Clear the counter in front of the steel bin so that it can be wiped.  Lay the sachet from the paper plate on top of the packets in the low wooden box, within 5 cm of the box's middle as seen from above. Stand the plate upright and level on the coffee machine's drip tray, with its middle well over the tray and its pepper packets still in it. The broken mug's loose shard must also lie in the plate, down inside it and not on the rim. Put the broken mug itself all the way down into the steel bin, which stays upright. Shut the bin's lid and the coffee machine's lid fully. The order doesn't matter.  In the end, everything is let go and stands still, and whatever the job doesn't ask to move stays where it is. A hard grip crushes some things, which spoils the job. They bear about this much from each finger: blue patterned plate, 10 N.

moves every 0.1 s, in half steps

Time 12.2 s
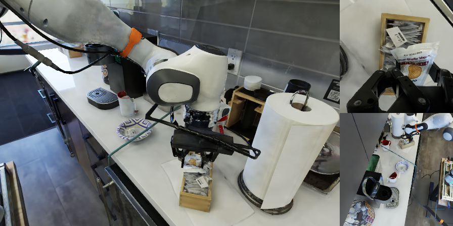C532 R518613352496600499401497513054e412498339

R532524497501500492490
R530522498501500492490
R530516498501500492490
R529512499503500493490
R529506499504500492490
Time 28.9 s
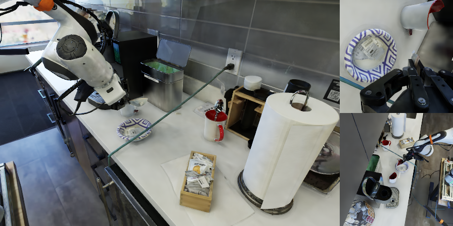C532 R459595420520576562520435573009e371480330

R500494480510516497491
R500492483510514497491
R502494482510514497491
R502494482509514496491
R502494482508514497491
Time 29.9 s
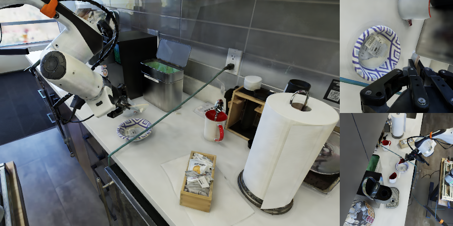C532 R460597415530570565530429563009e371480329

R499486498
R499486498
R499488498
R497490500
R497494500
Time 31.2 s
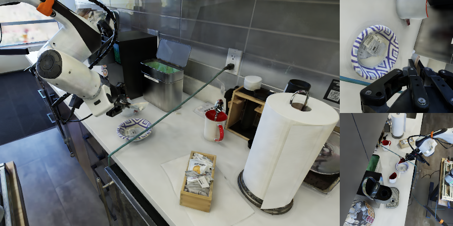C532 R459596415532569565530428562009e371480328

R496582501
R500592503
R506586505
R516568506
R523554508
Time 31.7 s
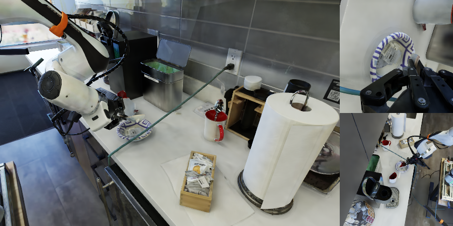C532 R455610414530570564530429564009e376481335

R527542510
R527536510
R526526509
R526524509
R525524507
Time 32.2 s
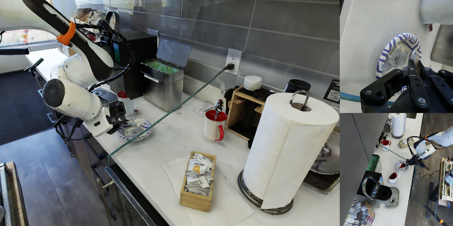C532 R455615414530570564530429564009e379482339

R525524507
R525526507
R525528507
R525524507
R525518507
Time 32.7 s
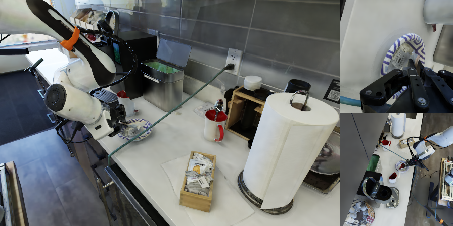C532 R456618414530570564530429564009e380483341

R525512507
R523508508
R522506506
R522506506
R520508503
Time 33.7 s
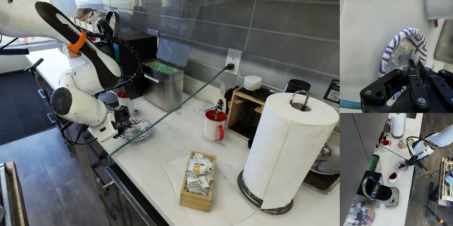C532 R459620415531569565530428563009e383484343

R496496501
R496496501
R496496501
R496496501
R496496501
R496496501
R496496501
R496496501
R497496500
R496498498
R496498498
R496500498
R495502496
R497502495
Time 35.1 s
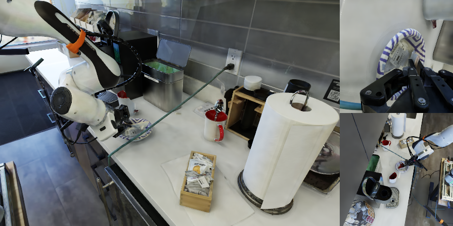C532 R459619415531569565529428563009e383484343

R497502495
hold
hold
hold
hold
hold
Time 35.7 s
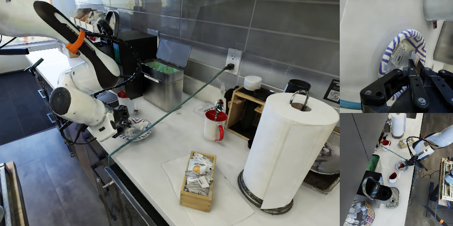C532 R458619415531569565530428563009e383484343

R502500499498500501514
R502500499498500501512
R502500499498500501512
hold
hold
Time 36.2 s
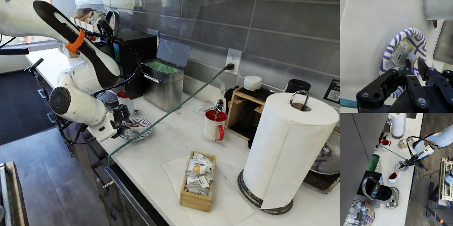C532 R458619415531569565530428563022e382484343

hold
hold
hold
hold
hold
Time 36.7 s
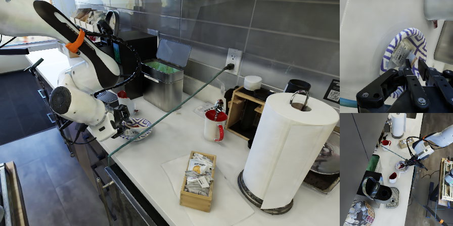C532 R458619415531570565530428563022e382484343

hold
R495492493
R491484484
R488476477
R482470471
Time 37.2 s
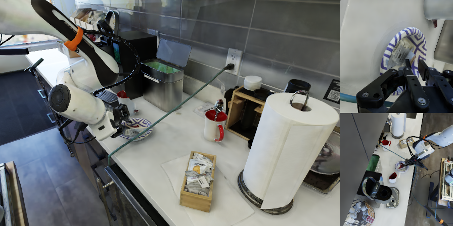C532 R458618413531571564530429564022e381483341

R480458475495500503500
R476446480487502507500
R475442496480502510500
R474446509481504508500
R475456510481504508500
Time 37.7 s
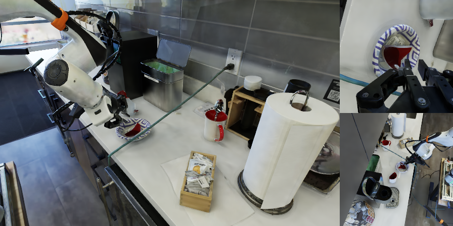C532 R457608412529578556533437570022e375481335

R477468509483504510500
R480484502487504509500
R481488501487504509500
R477488502484504512500
R473474510472506515500
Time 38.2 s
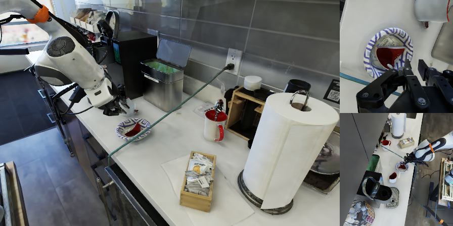C532 R456601417528584548536445576022e371480332

R465468520464510518511
R460466526456516521511e456496497
R457474533452528519509e465500513
R462480540450540516500e484502529
R467490553450548509500e511506546
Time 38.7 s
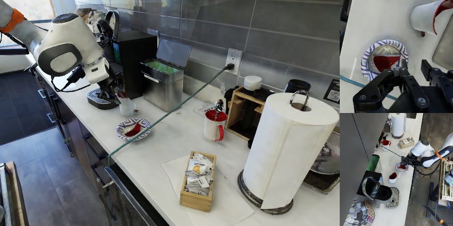C532 R450594426525591532543460581033e366480332

R472500564450554506500e542512559
R478508575451558503500e573518571
R483516586455558503500e605528585
R491520590461554504500e622538592
R495526585467546506500
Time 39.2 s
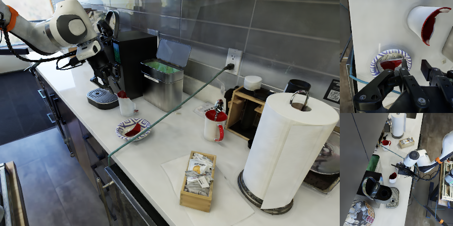C532 R442592439533594501565476572032e371481340

R500530569474538509500
R511532539480526510500
R508530529483520510500
R504528522481518508500
R497524520481516508500
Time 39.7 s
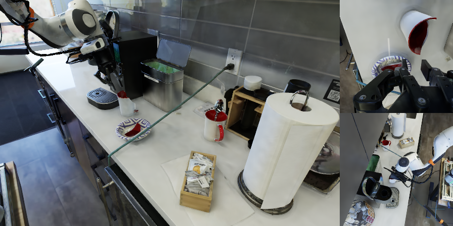C532 R442593448532594489575481563032e383486350

R493522517481514508500
R493522515484512509500
R494524512484510509500
R494524509484510509500
R495524506484510509500
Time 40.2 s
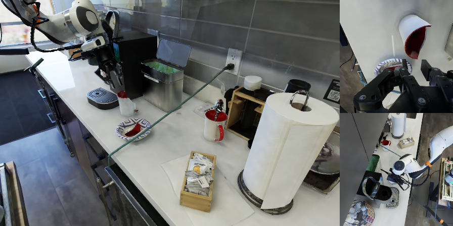C532 R441593453532594484579483559032e387489354

R497524502484508509500
R499524496487506509500
R501524492489504508500
R501524487489504508500
R501524484489502508500
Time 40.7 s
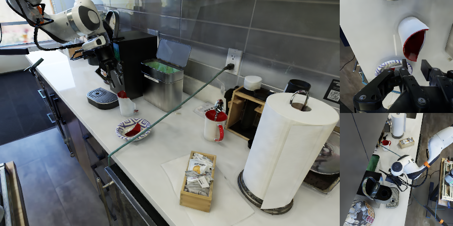C532 R440593455531593482581485557032e389491357

R500522486489502508500
R499520488490502507500
R500514493495500506500
R499508498
hold
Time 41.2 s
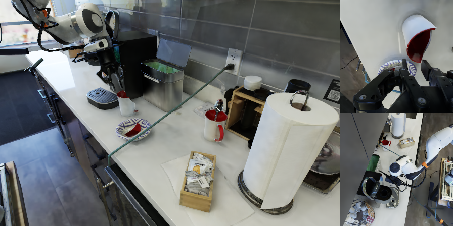C532 R441596453528593477582489557032e391493359

R496496498
R496496498
R495496496
R495496496
R497496495
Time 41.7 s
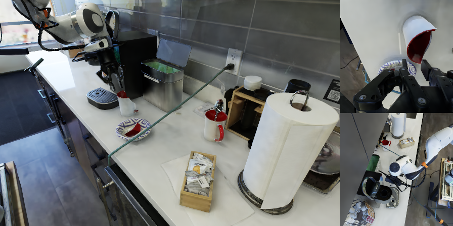C532 R440596453527594477581490557032e391493359

R499496496
R499496496
R499496496
R499498496
R499500496
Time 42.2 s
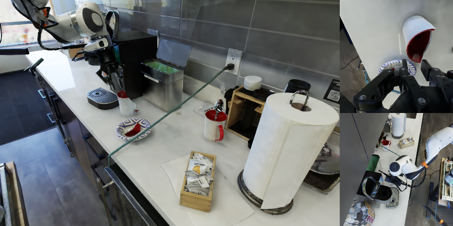C532 R440595453527594478582490557032e391493359

R499502496
R499504496
R499504496
R499502496
hold
hold
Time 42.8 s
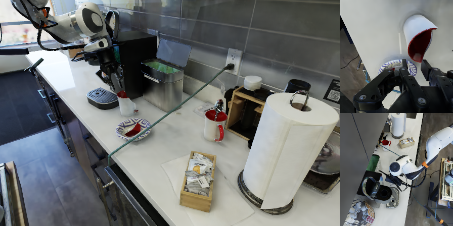C532 R440596453527593477582490557032e391493359

hold
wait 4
R501524504
R499544506
R499548508
R500552510
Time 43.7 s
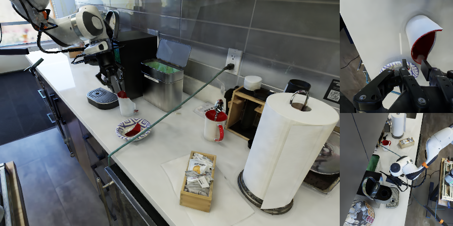C532 R439599451526594477581491558032e391493359

R502550513
R506546515
R507536517
R507532517
R507530517
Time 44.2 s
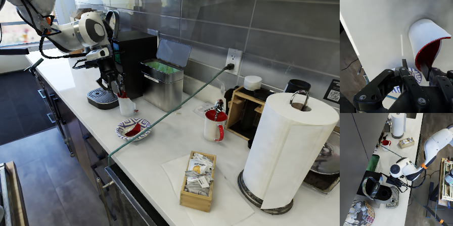C532 R439605451525594477582493557032e393495360

R508530514
R508530514
R508532514
R508528514
R506522515
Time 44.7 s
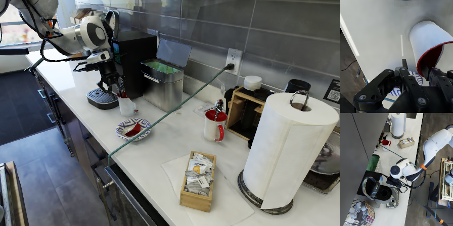C532 R439608451525594477582493557032e394496361

R506516515
R507512517
R509512516501500494500
R507512513
R505508511
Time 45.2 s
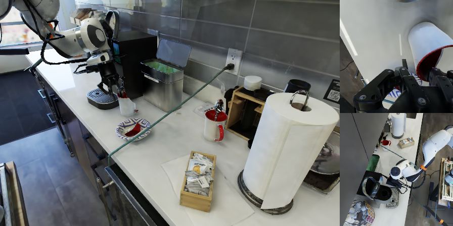C532 R439610452527593477581491558032e394496362

R504504509
R504498509
R505496507
R502496503
hold
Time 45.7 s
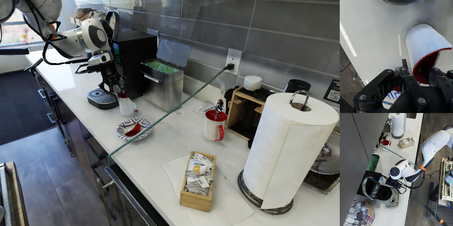C532 R440610454527594478581490557032e395497363

hold
R498500497
R498500494
R499498496
R499498496
R499498496
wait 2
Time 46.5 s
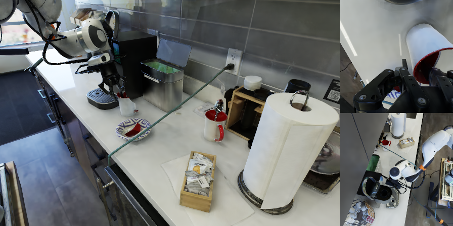C532 R440611453527593477582490557032e395497363

hold
R499498498500498500468
R500498500500498500468
R500498500500498500470
R500498500500498500480
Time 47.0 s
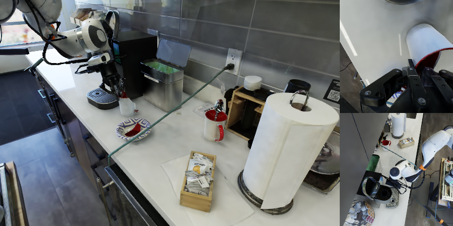C532 R440611453527593477581490557010e395497363

R500498500500498500489
R500498500500500500492
R500498500500500500492
R500498500500500500492
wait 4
R500480500
R500460500
R500416500
R497378500
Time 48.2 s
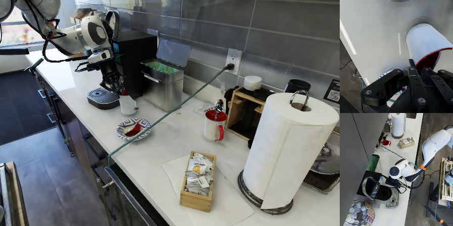C532 R441608454528593477581490558008e394497362

R496348498
R495336496
R498362494503490500493
R500396493503480500493
R500436493500468500493
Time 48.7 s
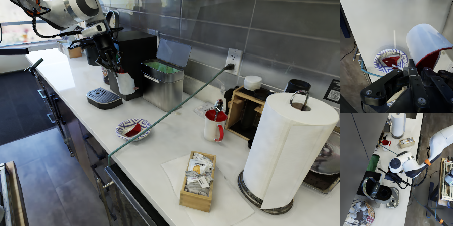C532 R442579455532592479576488564008e386490356

R499462491500460500493
R500474490499456498493
R502478489502452496493
R503476488503450493493
R505472487503448493493
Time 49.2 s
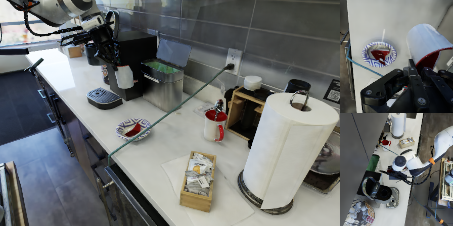C532 R442574456538592488555489583008e382487351

R504470485501448492493
R502470486501450492493
R501470484503450493493
R500472486503450493493
R501470484504450492493
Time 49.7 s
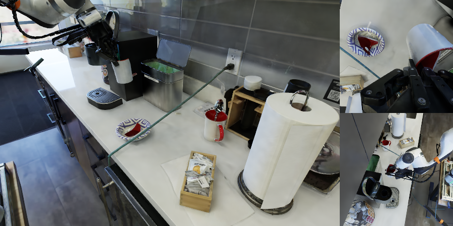C532 R443568456543590501524488596008e374483345

R502470486504450492493
R504470485504450492493
R506468484503450493493
R507470485503450493493
R508470487504450492493
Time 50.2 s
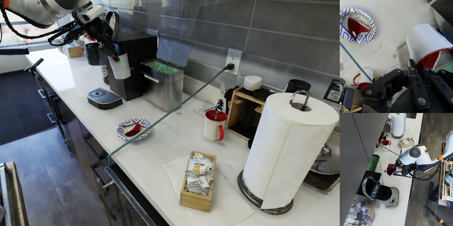C532 R444563456544589515490488599008e367481339

R509470489504450492493
R509472491504452492493
R510472493504452492493
R508472497505450494493
R506474498505450494493
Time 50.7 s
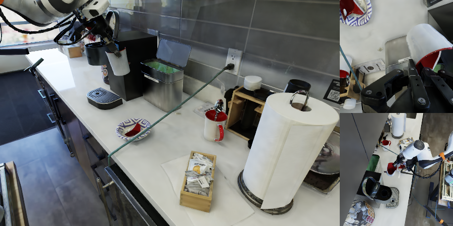C532 R446558456540587529458489590008e364480335

R509474499505450494493
R510476500506452491493
R511478502506452491493
R521474509506454491493
R530468515509454491493
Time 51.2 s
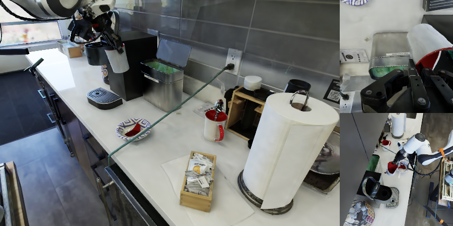C532 R448554457531586541431492571008e365480334

R551468530511464492493
R570468546513474491493
R584472563514480492493
R568484557512488496493
R573494564513490498493
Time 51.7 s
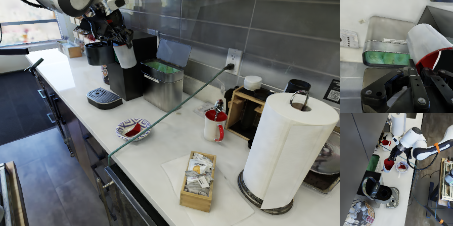C532 R457550461528583548420493559008e369480336

R578496567512490496493
R587496573514488495493
R573496561512492496493
R579496562513492498493
R584496563513492498493
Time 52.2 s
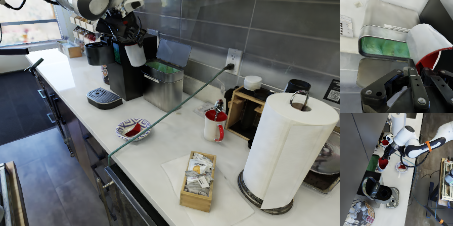C532 R468551470526580554414493551008e380484344

R591494565515492497493
R581494555512494496493
R576496551512494496493
R567496548512496499493
R559494544512496499493
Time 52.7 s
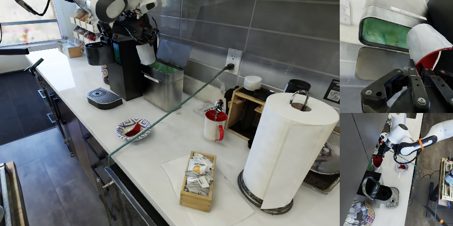C532 R478551477525578558412494546008e388488350

R552494539510496500493e536528533
R546494533510498500493e531526529
R540494528508498501493
R535496524507498503493
R531496522507500503493
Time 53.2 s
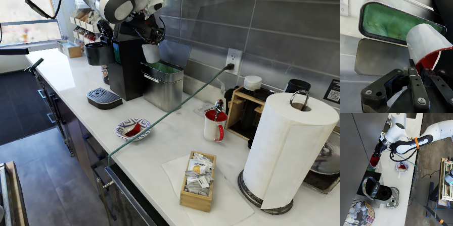C532 R485550482524576561410494543008e393492354

R532498521507500503493
R531498519506500501493
R528500515
R523500511
R519500506505502504493
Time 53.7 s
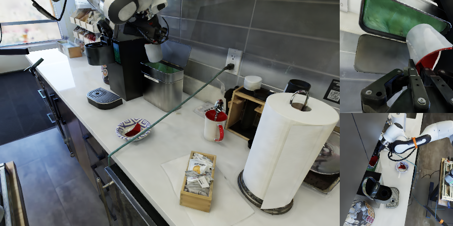C532 R487550484524575562409494542008e395493355

R516500506505502504493
R515498504503502505493
R514500502
R511500502
R507500500
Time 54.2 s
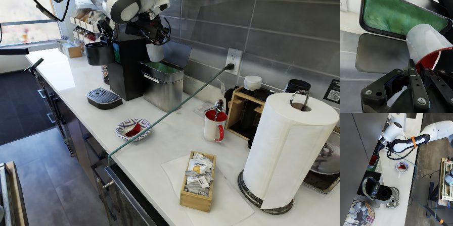C532 R489550485523574563410492542008e396494356

hold
hold
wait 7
R501520502
R506542505496498501493
R510562507492498503493
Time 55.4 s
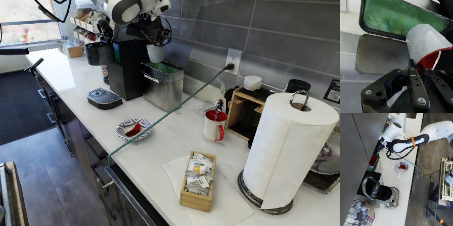C532 R489552485522575563410492542008e397495357

R514574510492498503493
R519576516489498505493
R522572521486500505493
R524568527484500504493
R525566531482502506493
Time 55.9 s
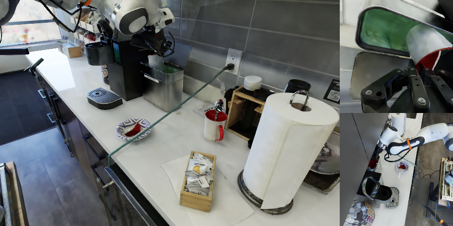C532 R490566487517580558409490540008e402501361

R523568533479504508493
R522572531476504507493
R521576526476504507493
R519580523476504507493
R518582519476504507493
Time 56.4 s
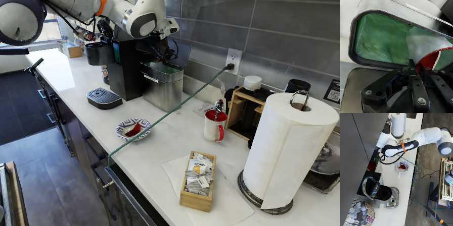C532 R492577490510587548410488541008e407511369

R518582514476504505493
R517582513478504504493
R515580511480506502493
R515578511481506501493
R515576511483506500493
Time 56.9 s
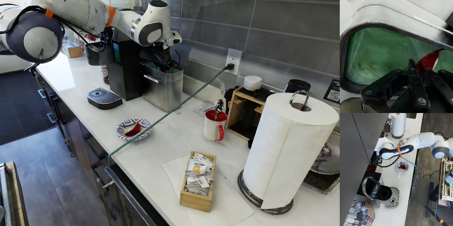C532 R492592491504592538410487542008e411522375

R514554510489506498493
R516550508490506497493
R513546505489506495493
R512544503489506495493
R510536503491506494493
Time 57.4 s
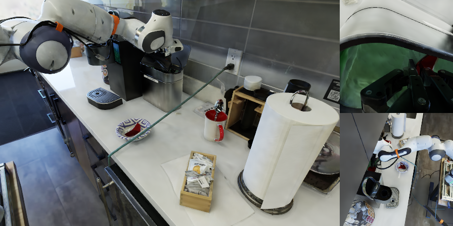C532 R493600492502594535410486542008e413529378

R508532504491506494493
R508530504491506494493
R510528503491506494493
R508528501491506494493
R508530501492504496493
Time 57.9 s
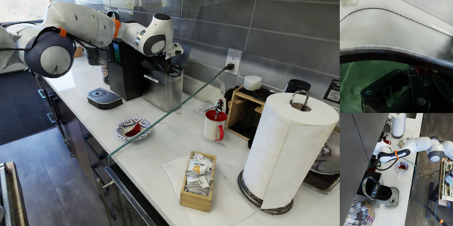C532 R493604492502594534410486542008e414532379

R508530501492504496493
R508528501491504494493
R508522501493504493493
R507516500493504493493
R506510501493504493493
